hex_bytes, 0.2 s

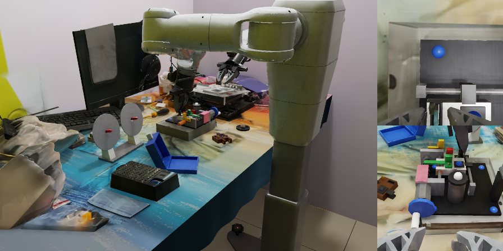R 147 353 1422, -52 56 -64, -77 1 63, 26. L -36 424 1255, -17 97 14, 60 -1 80, 17. Camera 522, 0 36 93, 100 1 0

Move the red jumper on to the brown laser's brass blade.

800800800800800800AB479C7FD7DF800800800C89
